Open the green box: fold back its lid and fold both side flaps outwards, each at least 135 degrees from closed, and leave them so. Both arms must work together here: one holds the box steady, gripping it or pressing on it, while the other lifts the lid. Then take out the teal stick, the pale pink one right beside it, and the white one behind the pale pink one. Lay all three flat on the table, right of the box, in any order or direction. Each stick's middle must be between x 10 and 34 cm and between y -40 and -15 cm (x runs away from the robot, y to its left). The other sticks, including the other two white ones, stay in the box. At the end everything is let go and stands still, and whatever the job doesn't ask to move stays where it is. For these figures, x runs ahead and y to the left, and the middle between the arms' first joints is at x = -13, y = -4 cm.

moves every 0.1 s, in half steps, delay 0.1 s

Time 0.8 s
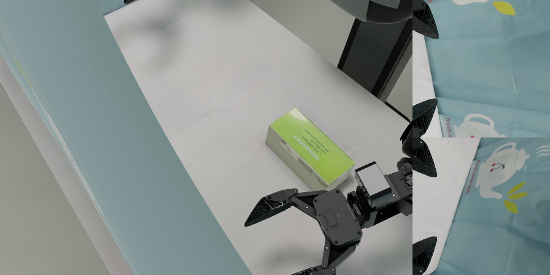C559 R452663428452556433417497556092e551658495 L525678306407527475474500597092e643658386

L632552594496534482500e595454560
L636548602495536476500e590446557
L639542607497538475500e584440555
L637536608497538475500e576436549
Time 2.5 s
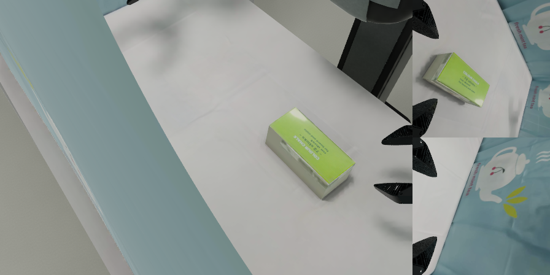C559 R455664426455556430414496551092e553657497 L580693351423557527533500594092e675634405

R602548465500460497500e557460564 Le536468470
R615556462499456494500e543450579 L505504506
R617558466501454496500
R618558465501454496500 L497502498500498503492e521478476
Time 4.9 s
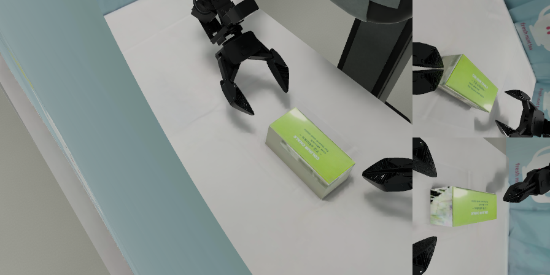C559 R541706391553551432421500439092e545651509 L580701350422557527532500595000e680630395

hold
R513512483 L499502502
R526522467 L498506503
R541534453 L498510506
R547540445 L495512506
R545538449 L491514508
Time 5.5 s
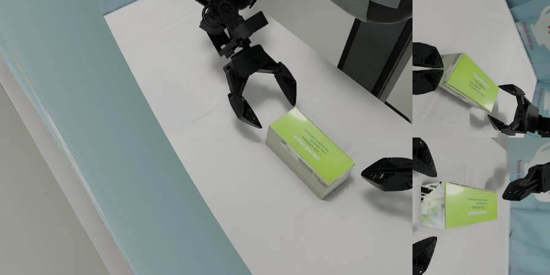C559 R548712382552551432421499439092e546654504 L580703351423557527532500595000e680630395

R537530458 L489514511
R519518479500498500481e484506485 L490512513
R508506493498498499481e477500500 L489508511e501500496
R498504503500500500466 L491504508e503498492
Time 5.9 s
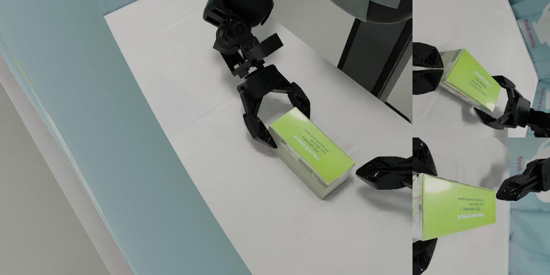C559 R552716376553550431421499439080e546657499 L578706353422557526532500595000e680631395

R500504503501500498475 L494502511
R500506503503500500477 L493502510
R500510503503500500477 L491500508
R500510503500500500477 L491498508
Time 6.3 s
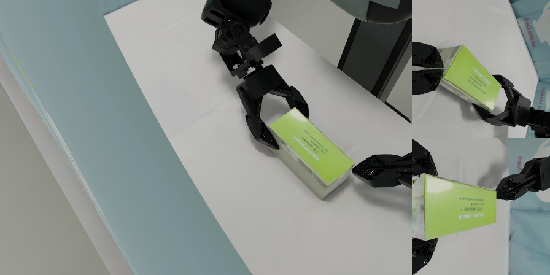C559 R552716376553550431421499439079e544657499 L577707355422557527532500595000e680631395

R502510504e484498505 L491498508
R501510506e482498507 L491484508
R501510506 L490472510
R501508506 L484456505
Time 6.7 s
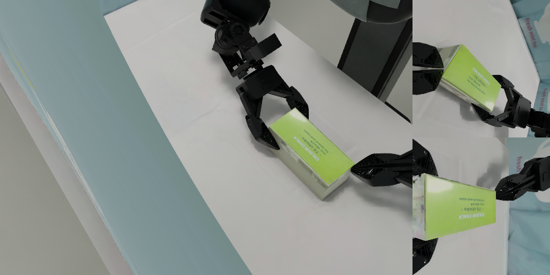C559 R552716376553549431421499439079e543657499 L577705355423559526531500595000e680630395

R502510504 L480446500
R502510504 L492464494
R502508504 L509484489
R501508506 L517510498e506494492
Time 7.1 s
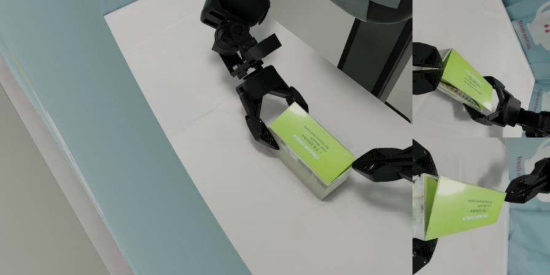C559 R552716376553549431421499439079e543657499 L575699354422557526532500595000e681629395

R501508506 L519528505
R501508506 L511522509
R501508506 L503508502
R501508506
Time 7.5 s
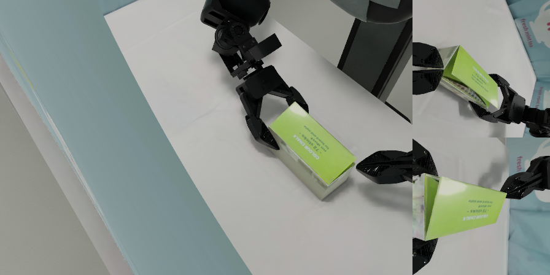C559 R552716376553549431421499439079e543657499 L578702354422557527532500595000e682628395

R501508506
R501508506
R501508506
R501508506
R501508506
R501508506
R501508506
R501508506
R501508506
R501508506
R501508506 L492500507
R501508506 L483500515
R501508506 L478492516
R501508506 L477484513
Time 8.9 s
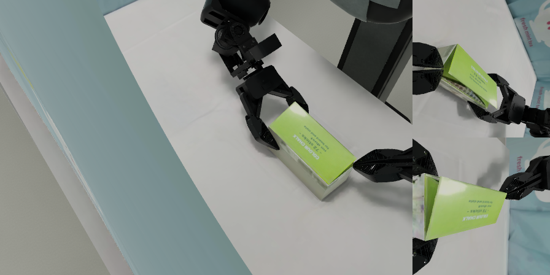C559 R552716376553549431421499439079e543657499 L576702356422557527532500595000e681629395

R501508506 L465458496498496499500
R501508506 L453432482498490496500
R501508506 L432434463496484495500
R501508506 L420450453496480495500
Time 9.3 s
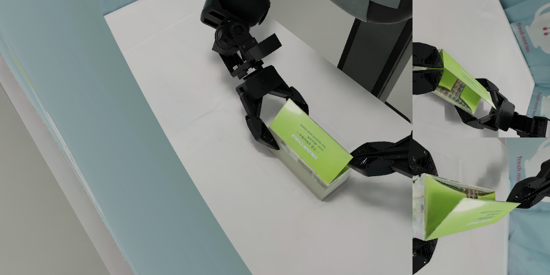C559 R552716376553549431421499439079e543657499 L569695353423560522527499596000e680631394

R501508506 L414488451498480493500
R501508506 L413516453496480492500
R501508506 L433534469498484493500
R501508506 L451540485501488496500
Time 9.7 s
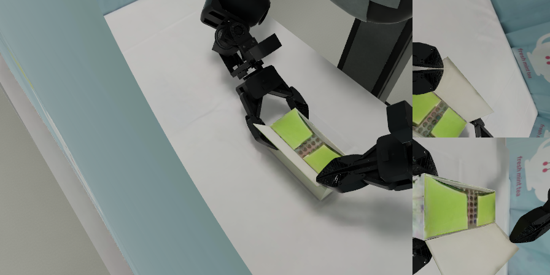C559 R552716376553549431421499439079e543657499 L552695342425566507510501600000e671642386

R501508506 L487510510500502493500
R501508506 L509470535502514491500
R501508506 L510468523498512496500
R501508506 L504488505
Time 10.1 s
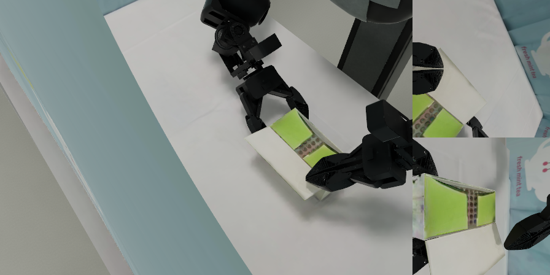C559 R552716376553549431421499439079e543657499 L551694345428569510514500599000e668645382

R501508506
R501508506
R501508506
R501508506
R501508506
R501508506
R501508506
R501508506
R501508506
R501508506
R501508506
R501508506 L498498506500504500500e497502498
R501508506 L491496521499516502500e494506495
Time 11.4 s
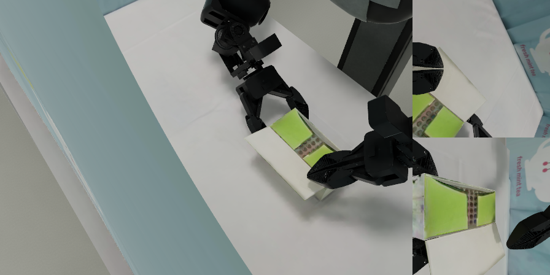C559 R552716376553549431421499439079e543657499 L552694346429569510515500599000e668645381

R501508506 L484496543498532503500e488510493
R501508506 L489502560497546500500e485512491
R501508506 L501510571495556496500e481514488
R501508506 L517522576492560491500e480514490
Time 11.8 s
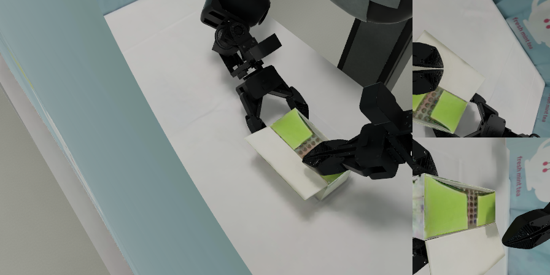C559 R552716376553549431421499439079e543657499 L551694357435570530545503589000e666646380

R501508506 L535532572491558485500e482514491
R501508506 L544534561493554482500e483512492
R501508506 L543530543495544484500e485510491
R501508506 L527518524496526489500e491506495
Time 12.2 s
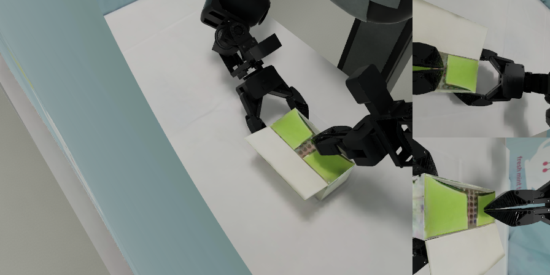C559 R552716376553549431421499439079e543657499 L559700369459578547576501565000e663649378

R501508506 L511508509498510496500e497502500
R501508506
R501508506
R501508506
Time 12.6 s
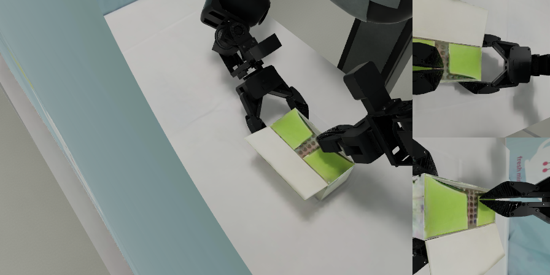C559 R552716376553549431421499439079e543657499 L561701370463580548579500562000e662649377

R501508506
R501508506
R501508506
R501508506
R501508506
R501508506
R501508506
R501508506
R501508506
R501508506
R501508506 L496510505
R501508506 L491522508
R501508506 L491528511500498500500
R501508506 L491528511e502498494
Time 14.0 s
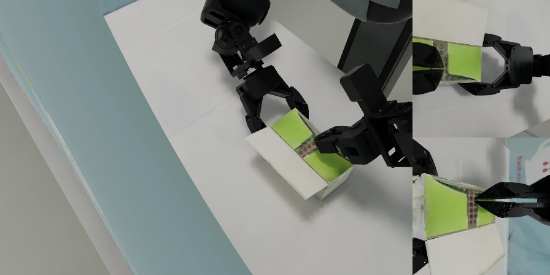C559 R552716376553549431421499439079e543657499 L559704371462580547578500562000e661650378

R501508506 L494520511e503496490
R501508506 L498514509
R501508506 L497510508
R501508506 L495508509
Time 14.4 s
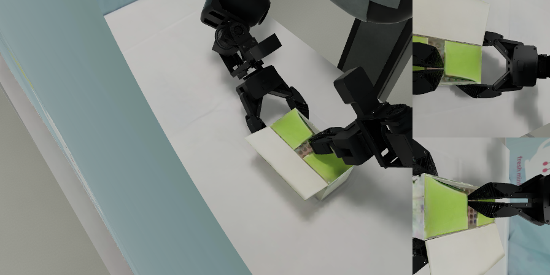C559 R552716376553549431421499439079e542656499 L558707373462580547578500563000e661650377

R501508506 L497504508
R501508506e490498503 L498504506
R502508504e490498503 L497490508
R502508504 L497476508
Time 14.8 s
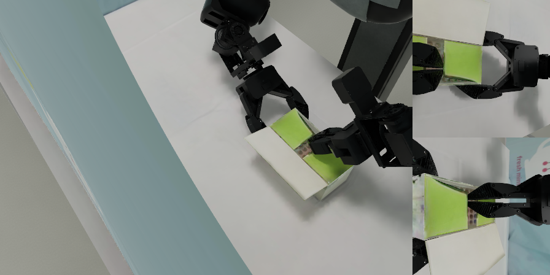C559 R552716376553549431421499439079e542656500 L558707373462580547578500563000e661650377

R502508504504500501514 L491458515
R501508506503500500514 L483448519
R487492520501500498512 L467438533500498500500e475512476
R472470534498500499506 L455432541501496498500e458520463
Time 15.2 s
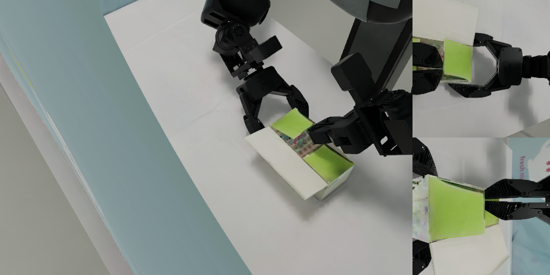C559 R552717378553550432421500439090e541655502 L555698376462580547577498564000e657652376

R449454557499502502500 L439448559504500498500
R437442572499504502500 L428470571505502496500
R425446581503530502494 L430504575507502498500
R423454584505554504494 L435530571e438520492
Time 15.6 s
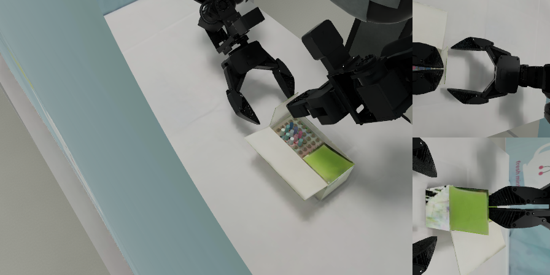C559 R539707391546551427416499446091e542648514 L542692388464580549576495565000e645657372

R434454576512558504474 L460546552502498497500e466510492
R434454563519554505477 L478546536
R445448529516540505463 L503512502
R459458511516528505474 L523476477
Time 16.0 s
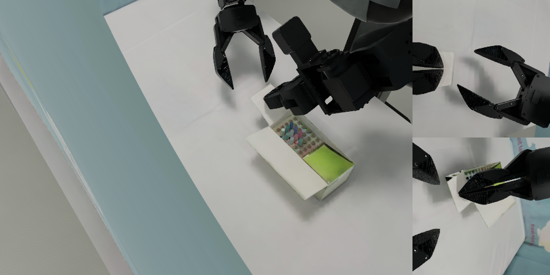C559 R527701403518560422402501478067e554637526 L537699395465579549576493565000e640659372

R477470497506514505460 L544464433498484503500
R496480492499504502471 L560468410496468505500e590464494
R501494496500500500460 L571478398495458504500e605456521
R501494496499500502470 L573484395495456504500
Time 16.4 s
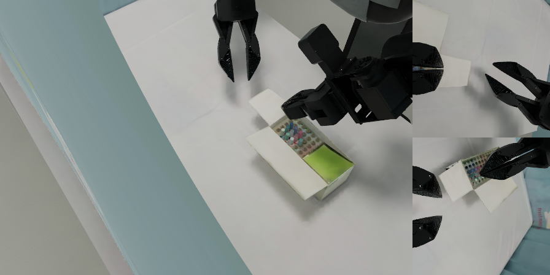C559 R523697404510565425401500487024e557637526 L545693382456579543566496575000e650655372

R499492494497500500482 L575488396498454503500
R500494497 L573490392496452502500
R498496499 L571490388496448502500
L567490387496446502500
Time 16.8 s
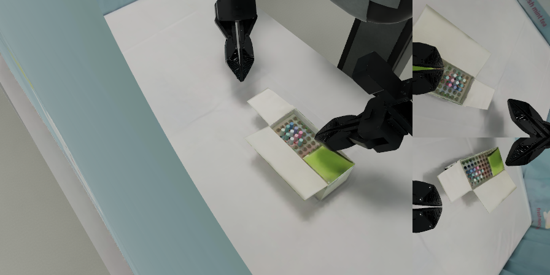C559 R523697404510565424401500487000e557637526 L560690359441578522534499594000e665647387

L561492385499442502500
L556492384499438502500
L553492382499436502500
L548490385498436503500
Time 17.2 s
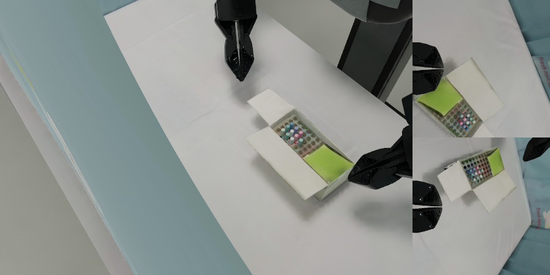C559 R523697403509565424401500487000e557637526 L570689339437578499498500600000e664646399

L538490405498448503500e474520498
L528492431500462503500e485514483
L516494462497482500500
L504496485
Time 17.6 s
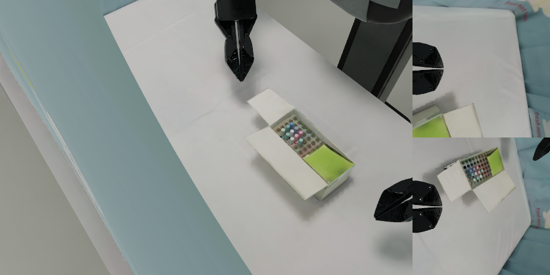C559 R523696403510565424401500487000e557637526 L577688321439576477465500594000e658650401

hold
hold
hold
R523498480504488498500
R543496460506474495500
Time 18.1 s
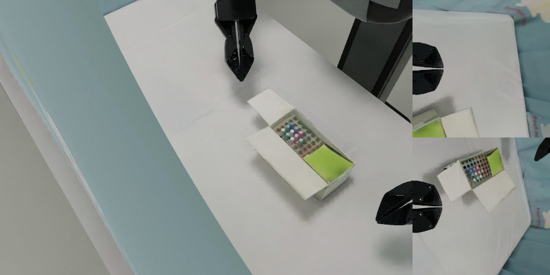C559 R524697403511565425401501486000e555638524 L577688321439576477465500594000e657650401

R570486428508458493500
R587486413510448490500
R592488404510444490500
R586498407510442493500
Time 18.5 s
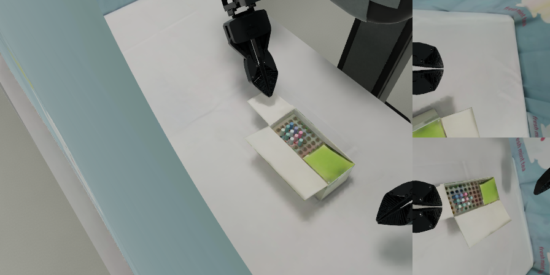C559 R542695388541569440412512454000e535651507 L578688321440576477465500594000e657650401

R572512416504456498500
R558526428502470501500
R551536451502478501500
R541536456502480501500
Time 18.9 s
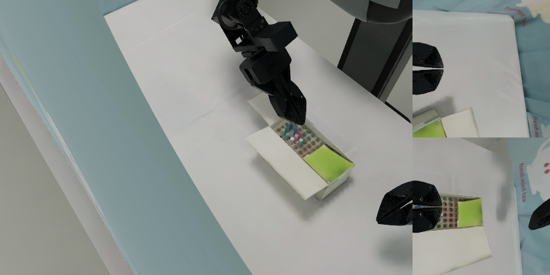C559 R555699374555569453427514433000e522657486 L578688321440576477465500594000e657650401

R521526479502488501500
R503510492
R499506502
R499506502
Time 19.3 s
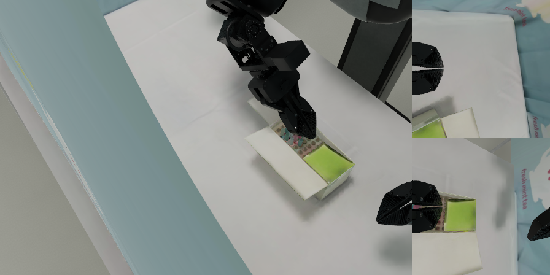C559 R558701371558569457430514430000e522658480 L578688321440576477465500594000e657650401

R499506502
R499504502
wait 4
R506520489
R513538480
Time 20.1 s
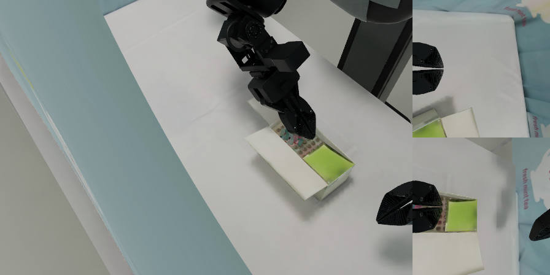C559 R558703370557570457430514430000e522658480 L578688321440576477465500594000e657650401

R516530482
R511516489
R509508489
R507508490
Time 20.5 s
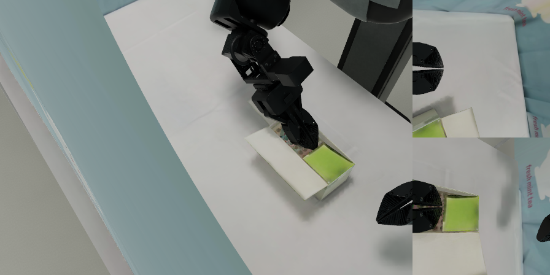C559 R560708368557570457430514430000e524659478 L578688321440576477465500594000e657650401

R506502492
R502500497
R501482496
R504466495
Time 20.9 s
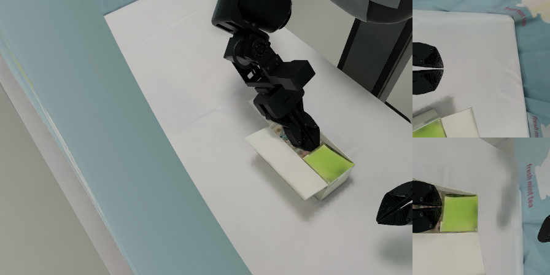C559 R561709367557570457430515430000e524659476 L578688321440576477465500594000e657650401

R513442480500500497500
R524430468501502496500
R538424444506512489500
R549426429512522481500e530500399
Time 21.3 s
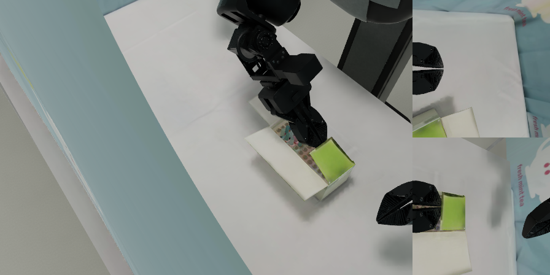C559 R564698362557570457427520435000e526659467 L578688321440576477465500594000e657650401

R561460414517530475500e562500396
R561502408521534473500
R552534432524530473500
R529544449521528479500e468484460
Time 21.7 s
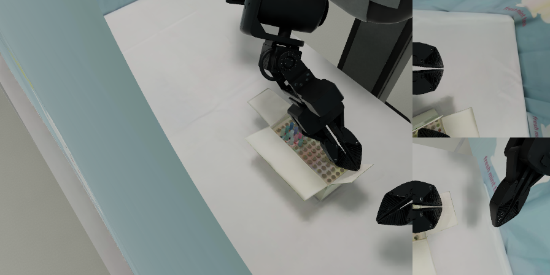C559 R577695346560565454421541454000e531658451 L578688321440576477465500594000e657650401

R503524477526524490500
R488500506534518496500
R476480512534512501500e427454441
R475476513534510501500e427450441
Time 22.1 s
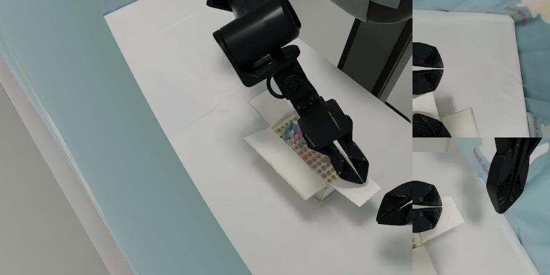C559 R578698345558570459419552473000e523654443 L578688321440576477465500594000e657650401

R474478518538510504500e434446444
R471482521539512505500e445448450
R460482535547514511514e451448452
R452482549552516517506
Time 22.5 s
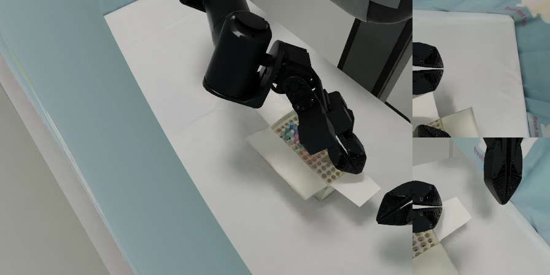C559 R575694349555579472417554490001e514646436 L578688321440576477465500594000e657650401

R434496573545512540507e444454485
R421508593536506558500e433456502
R426516592525498560508
R441518580520498553507
